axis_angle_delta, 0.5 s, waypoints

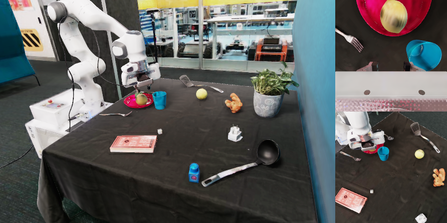R 420 -45 135, 4 2 -100, 58 82 4, 47. Camera 1011 -907 527, -42 78 -46, 90 44 -7

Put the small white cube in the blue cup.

position: 15.7 -15.3 -6.4; rotation: -0.09 0.21 -0.97 11.2; gripper: 4.6
